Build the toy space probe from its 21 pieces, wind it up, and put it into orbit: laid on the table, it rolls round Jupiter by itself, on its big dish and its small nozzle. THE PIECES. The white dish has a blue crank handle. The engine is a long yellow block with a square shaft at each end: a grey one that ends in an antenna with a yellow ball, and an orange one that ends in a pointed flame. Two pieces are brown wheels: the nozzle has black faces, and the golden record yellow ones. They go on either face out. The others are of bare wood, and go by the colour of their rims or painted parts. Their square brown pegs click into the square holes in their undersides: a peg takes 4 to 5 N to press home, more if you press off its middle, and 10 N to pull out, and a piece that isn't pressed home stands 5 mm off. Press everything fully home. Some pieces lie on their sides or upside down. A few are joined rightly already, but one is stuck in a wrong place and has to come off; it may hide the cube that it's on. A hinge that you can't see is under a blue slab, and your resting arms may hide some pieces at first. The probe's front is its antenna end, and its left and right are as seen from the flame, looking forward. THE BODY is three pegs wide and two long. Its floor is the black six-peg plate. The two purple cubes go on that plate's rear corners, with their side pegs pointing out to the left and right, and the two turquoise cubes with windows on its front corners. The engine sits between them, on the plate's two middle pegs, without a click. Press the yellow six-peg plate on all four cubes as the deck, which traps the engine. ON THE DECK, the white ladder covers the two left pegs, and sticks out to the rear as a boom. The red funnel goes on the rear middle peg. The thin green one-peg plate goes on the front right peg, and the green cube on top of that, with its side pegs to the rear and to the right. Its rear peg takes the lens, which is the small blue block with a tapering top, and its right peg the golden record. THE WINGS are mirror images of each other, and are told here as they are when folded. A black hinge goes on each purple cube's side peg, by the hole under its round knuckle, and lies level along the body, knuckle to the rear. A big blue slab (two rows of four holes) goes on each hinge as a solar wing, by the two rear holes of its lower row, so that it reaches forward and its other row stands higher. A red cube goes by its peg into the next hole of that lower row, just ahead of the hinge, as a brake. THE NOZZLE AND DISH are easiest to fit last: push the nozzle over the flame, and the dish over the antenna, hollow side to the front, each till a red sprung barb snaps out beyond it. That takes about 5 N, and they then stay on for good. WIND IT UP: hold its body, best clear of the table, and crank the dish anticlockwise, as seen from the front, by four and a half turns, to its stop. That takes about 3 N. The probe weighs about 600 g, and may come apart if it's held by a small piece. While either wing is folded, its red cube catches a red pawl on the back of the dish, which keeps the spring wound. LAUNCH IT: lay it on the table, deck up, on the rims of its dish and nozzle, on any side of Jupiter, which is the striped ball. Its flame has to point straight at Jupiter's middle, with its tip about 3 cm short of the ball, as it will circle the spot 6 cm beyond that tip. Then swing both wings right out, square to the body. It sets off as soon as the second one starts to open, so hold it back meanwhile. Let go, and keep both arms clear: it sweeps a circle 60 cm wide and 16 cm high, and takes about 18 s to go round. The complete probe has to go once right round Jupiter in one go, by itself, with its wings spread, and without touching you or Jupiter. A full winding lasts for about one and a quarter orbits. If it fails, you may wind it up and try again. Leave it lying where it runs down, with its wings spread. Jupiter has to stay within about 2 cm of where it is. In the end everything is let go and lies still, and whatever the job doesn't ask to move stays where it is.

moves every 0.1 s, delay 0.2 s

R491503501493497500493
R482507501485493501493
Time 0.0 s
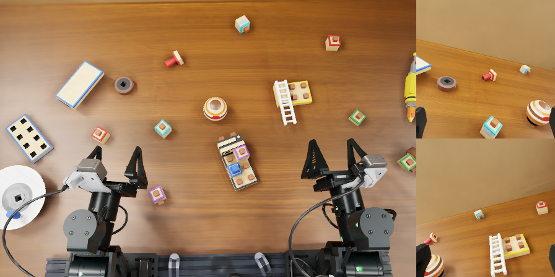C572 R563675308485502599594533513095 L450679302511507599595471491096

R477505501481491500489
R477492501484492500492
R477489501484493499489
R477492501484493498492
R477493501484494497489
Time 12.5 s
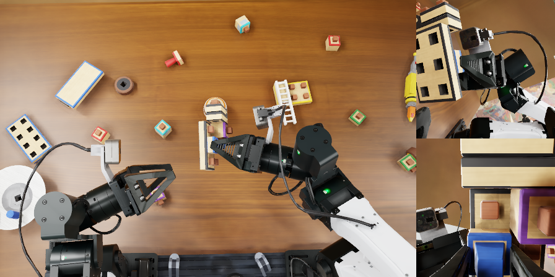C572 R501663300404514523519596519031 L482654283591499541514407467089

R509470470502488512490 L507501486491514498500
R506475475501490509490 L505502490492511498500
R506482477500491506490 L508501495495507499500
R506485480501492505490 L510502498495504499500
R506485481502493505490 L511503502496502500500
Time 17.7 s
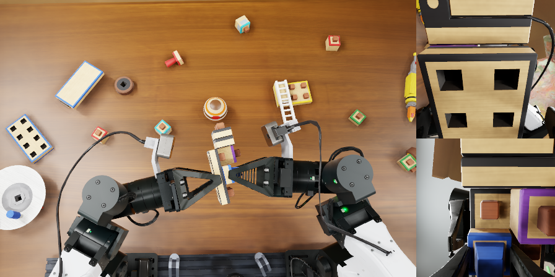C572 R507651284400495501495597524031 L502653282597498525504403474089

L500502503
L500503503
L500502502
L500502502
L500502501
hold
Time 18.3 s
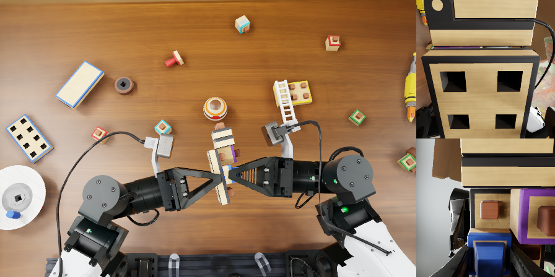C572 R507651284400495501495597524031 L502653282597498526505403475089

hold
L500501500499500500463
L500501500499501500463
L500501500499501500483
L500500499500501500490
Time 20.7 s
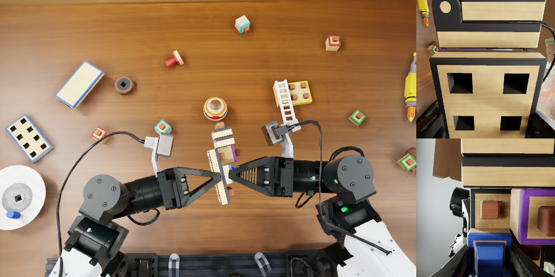C572 R507650284400495500495597524031 L502654283597499526505403475063

R505500515499509501490 L495499498
R505500515499509501490 L495498498501497499490
R505500516499509501490 L495498498501496499490
R504501513499508501490 L497499496
R503501511499507501490 L498500496
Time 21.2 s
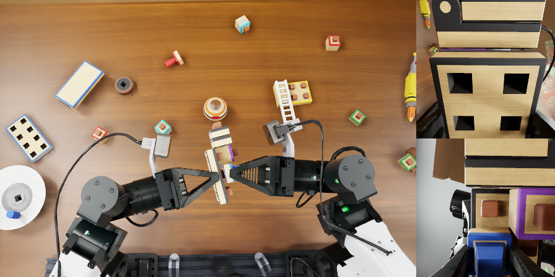C572 R507650285400494502495597525031 L501653283595499530506403476063

R501503505499503500490 L497501495501502499490
R499504499498500500490 L495503494500504500490
R498505494499497499490 L495504492500505500490
R496506490498494499490 L494504492499506500490
R495506486499492498490 L494505493499506500490
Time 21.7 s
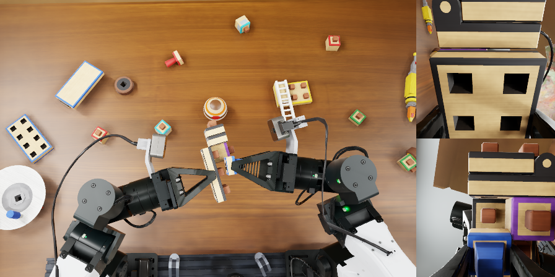C572 R508649288401493509495597526031 L500653283595499531507403475063

R495507484499490498490 L494505493499505500490
R496506485499491498490 L496504493499504500490
R496506485499491498490 L498504493499504500490
R496506485499491498490 L499504495499503500490
R496506486499492498490 L499503495
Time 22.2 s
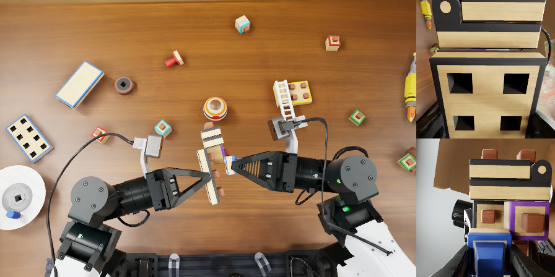C572 R508649288401493508495597525031 L498653282596499528506403476063

R496506486499492498490 L499503495
R496506486499492498490 L499503495
R496505488499492499490 L499503496
R498504490500494499490 L500503498
R499503493500496499490 L500502500
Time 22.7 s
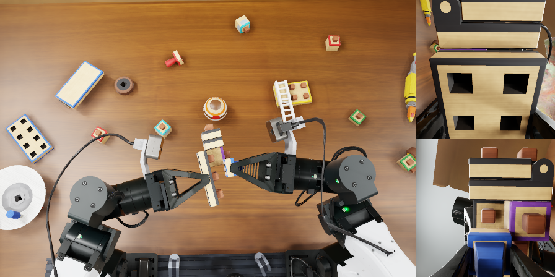C572 R507650286400494505495597525031 L498653281597499525505403476063

R499503496 L500502502
R499503498 L499501502
L499501502
L499501502
L500501502
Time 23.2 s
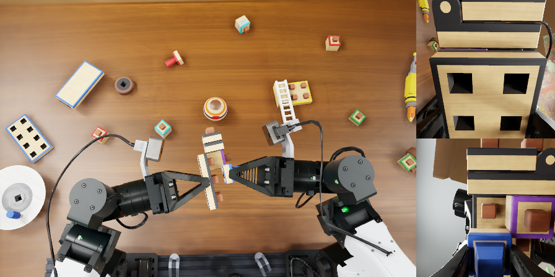C572 R507650284400494501495597525031 L498654281597499524505403475063

L500501502
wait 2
L489504496498500500490
L479507492497501500490
L473508501496496500490
R501498501 L474505509497493500490
R495502514500505498490 L476502520498488500490
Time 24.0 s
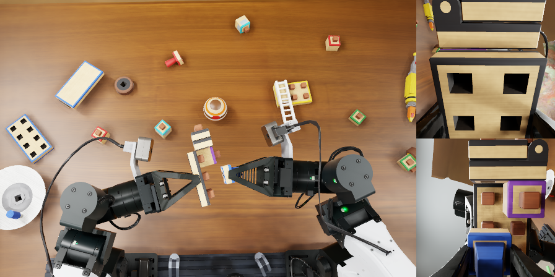C572 R507651284400495501495597523031 L491654282595498532506403475063

R489507528500509495490 L477499525500486500490
R488502530502510495490 L484498522500488501490
R487498537507513494490 L482499523499487501490
R487498539509514492490 L478497526500484501490
R487499540510514491490 L476495527502483501490
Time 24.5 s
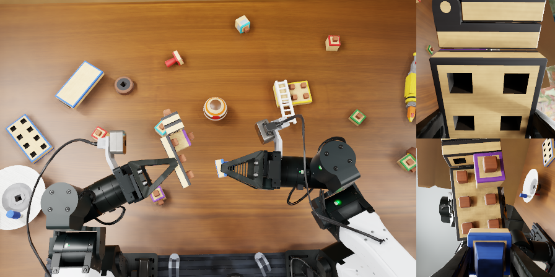C572 R503659290400505506506599515031 L482655290588499548510403478063

R488504540511514488490 L475494527502483501490
R487508541512513486490 L473493526502482501490
R490503535512511488490 L478493521502485501490
R491507534513510485490 L486492514503490502490
R491511534512509482490 L493492508503495502490
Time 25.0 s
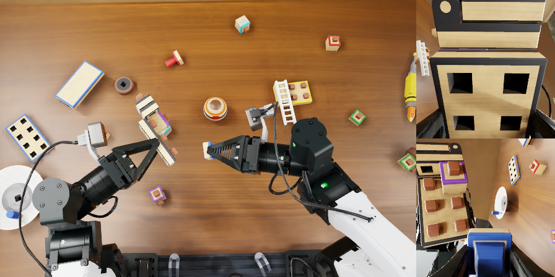C572 R498669301405524518527595515031 L472656299575499566514402483063

R492504529512506487490 L496492505503497502490
R494507528513505486490 L498491504503498502490
R494511527512504483490 L498491503503499502490
R494518526512503479490 L498491503503499502490
R495520527513502477490 L499491502503499501490
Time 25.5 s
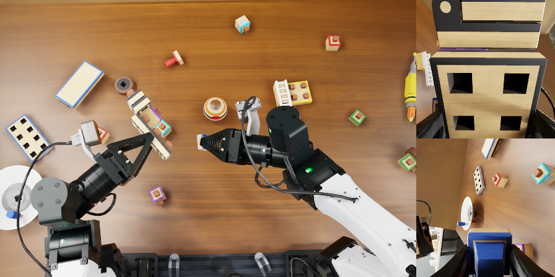C572 R495680307414545523550585517031 L471656301573499569515403483063

R498519525513500477490 L499492501
R499519524513499477490 L500496500
R501517522513497477490 L500497500
R502517521513496477490 L500498500
R503516520513495477490
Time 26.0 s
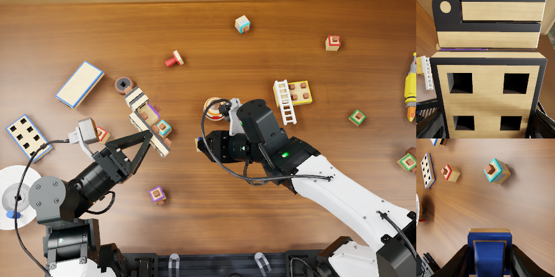C572 R496696310433571522574563524031 L471654301572499570516403481063

R503516519512494477490
R505514517511493477490
R505513517511492477490
R506512516511491478490
R506512516510490478490
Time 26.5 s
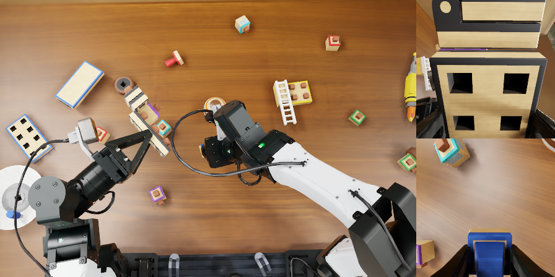C572 R499708311457588520587534536031 L471654301572498570516403481063

R508511515509489478490
R507510515509489479490
R503503516508492486490
R500502516508495492490
R498502515507497495490
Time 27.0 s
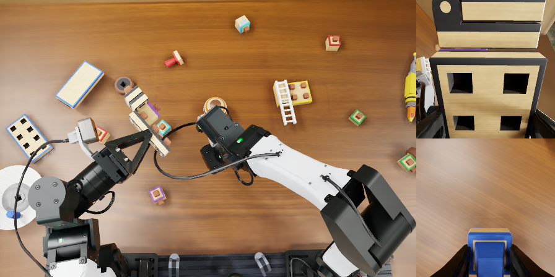C572 R503716310481596519586507551031 L471654301572498570516403481063

R497504513506498496490
R496505512505499497490
R496503512504499498490
R496502511504500499490
R496503511504501500490
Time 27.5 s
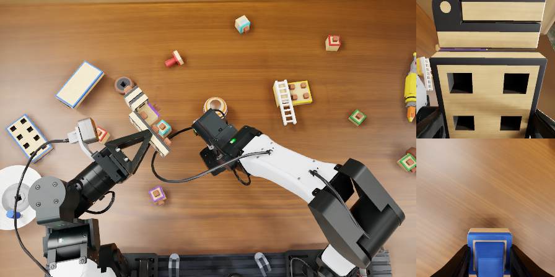C572 R504720311486597520584501555031 L471654301572498570516403481063

R496504511504501501490
R497505509503501500490
R500505506
R501504505
R501502505
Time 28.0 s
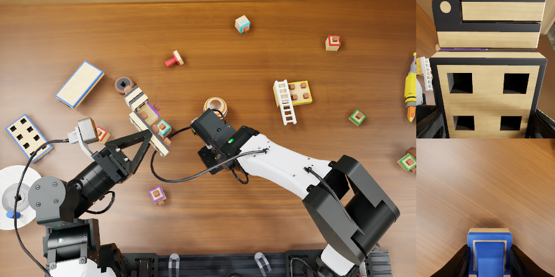C572 R503721313485596522583501556031 L471654301572498570516403481063

R501502505
R501502505
R501502505
R501502504
R501501503
R501500502
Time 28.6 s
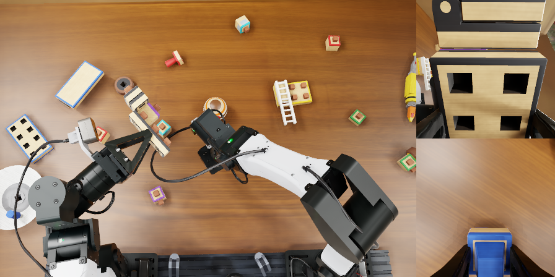C572 R503722313485596523583500555031 L471654301572498570516403481063

hold
hold
hold
hold
R500499501500500500514
R499499500500500500512
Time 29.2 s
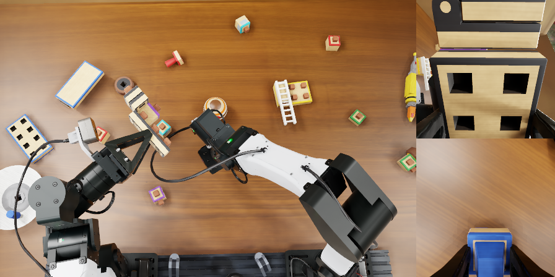C572 R503722314486596524583499555031 L471654301572498570516403481063

R499499500500500500508
hold
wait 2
R499484500501501502500
R498469500502503503500
R497467502503503504500
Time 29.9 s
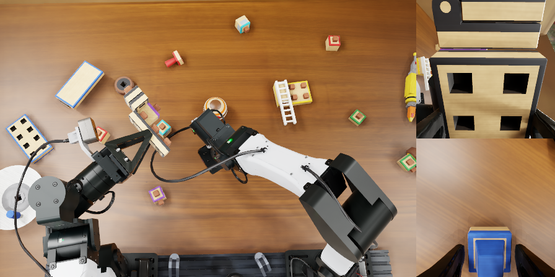C572 R504722313486596523583499555042 L471654301572498570516403481063

R490457507504505511500
R488454507501506516500
R486461507499509520505
R483469509498511524505
R481475511497511526506
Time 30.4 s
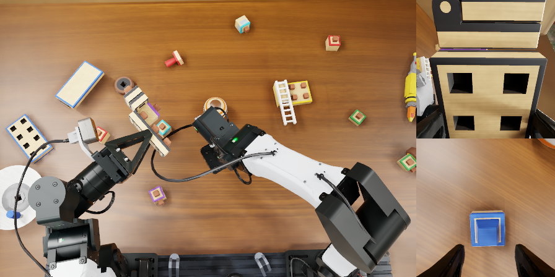C572 R504714312482596523586504550045 L471654301572498570516403481063

R482479508495511525500
R485482504493509524506
R486482503493509524500
R487480503493508524506
R488478503492508525500
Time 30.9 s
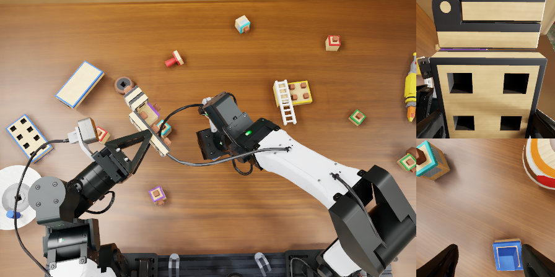C572 R497708319459588526588530537054 L471654301572498570516403481063

R489474503492507526507
R490471503492506527505
R492467502492505528507
R493464502491504528505
R495462500491502528508
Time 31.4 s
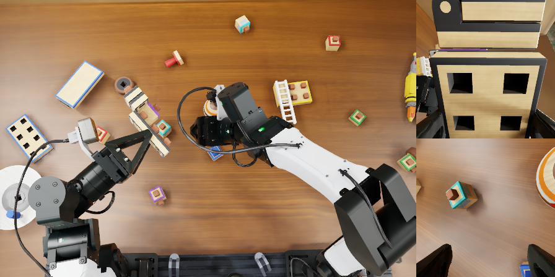C572 R493702324438573527578557524064 L471654301572498570516403481063

R496461499491501528506
R500459496491499529508
R502458494491498529506
R506456490490495528509
R508455487490493528507
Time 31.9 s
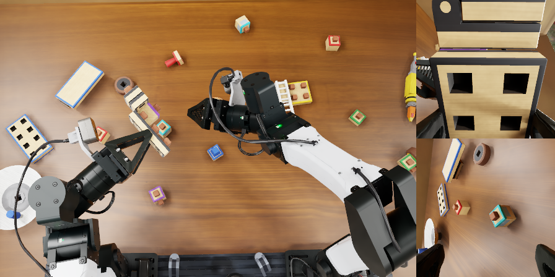C572 R493690330418550528555582515076 L471654301572498570516403481063

R512453483491490527506 L512502499498507499490
R515453479491488527500 L523505499496514497490
R519454473491485525500 L531509497494518495490
R523457468491482522500 L534511493492520495490
R518468469492484516500 L526510491492515496490
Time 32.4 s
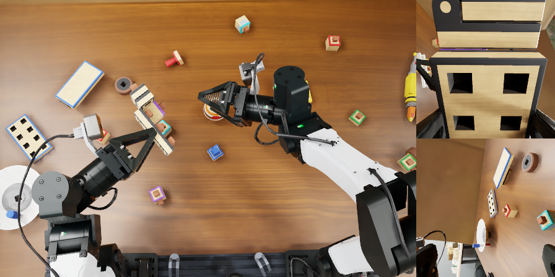C572 R498674330405521522524596512085 L475654303578497563513403480063

R517474466493483512500 L523512490492514496490
R517478465494482509500 L521510489494513497490
R519479466496483508500 L521513489493513497490
R518480469498485507500 L519515489492511498490
R512487474497488504500 L513514491493508499490
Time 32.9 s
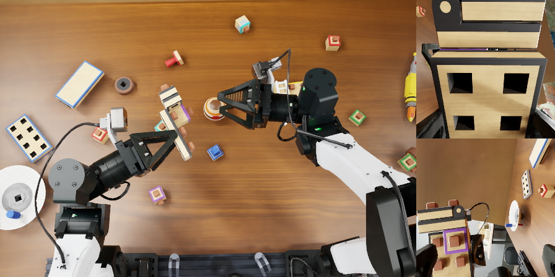C572 R505665323400504506505599509085 L484655301588496548505402483063

R504493479495491502500 L512514490493508499490
R498494483497493501500 L512513490494508499490
R496495486499495500500 L513514489494508499490
R495495488500496500500 L512514489494508499490
R493494488501496501500 L511514489494507499490
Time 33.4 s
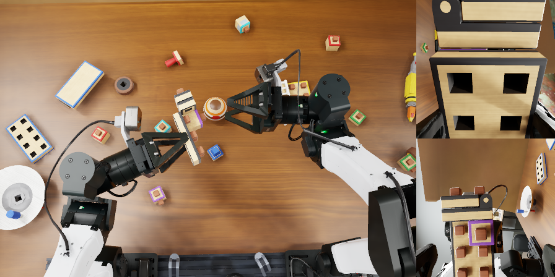C572 R507662319400501499501600505085 L489657300591497541502401488063

R492493489502496501500 L510516489494507500490
R493494490501497501500 L510516489494507500490
R495496492 L509516490494506500490
R497496493 L506515491494505500490
R498497495 L504514491495504500490
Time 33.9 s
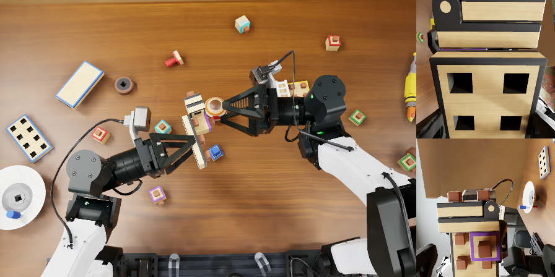C572 R504661317400500496500600506085 L492658299594496535500401489063

R499497495 L503513492496503501490
R499497495 L503514492496503501490
R499497495 L503514492496503501490
R499497495 L502511493497502501490
R500498496 L501507495
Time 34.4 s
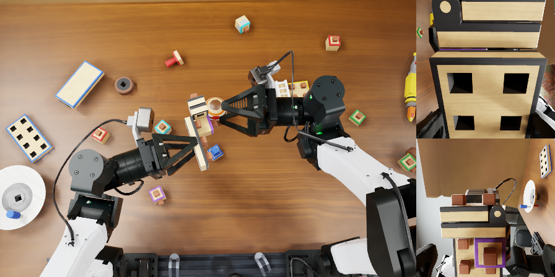C572 R504661317400500495500600505085 L492659298594497533500400492063

R500498497 L501503497
R500498498
hold
hold
hold
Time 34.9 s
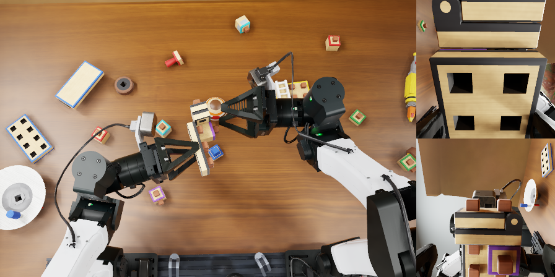C572 R504661316400500495499600506085 L493661297595498532500400494063

hold
R492499500
R484499499
R486499501
R486499504
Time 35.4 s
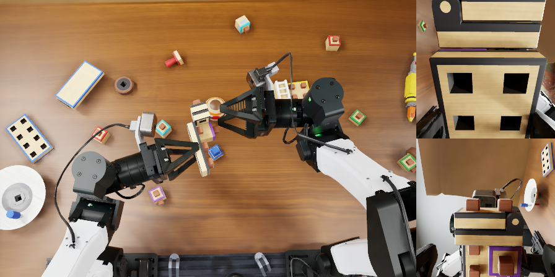C572 R501661314400500493499600506085 L493661297595498532500400493063

R487499506
R486498506
R488499508
R489498509
R489498510
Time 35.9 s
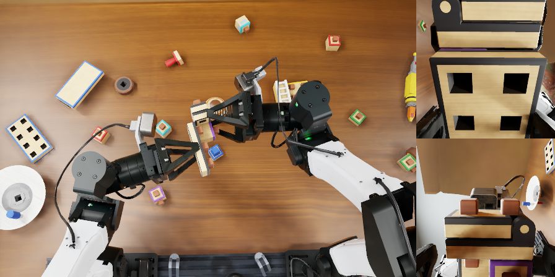C572 R496661313400500493499600506085 L493661297595498532500400493063

R490498510
R490498511
R489499511
R491499511
R494499511
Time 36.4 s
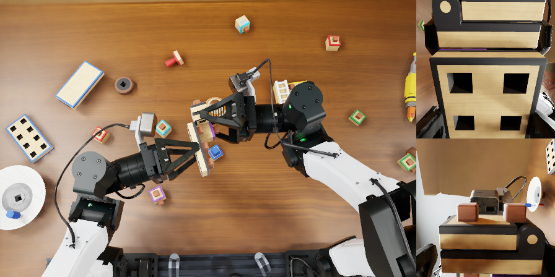C572 R493661312400500494499600506085 L493661297595498532500400493063

R496499511
R497499510
R498499507
R499500504
R499500502
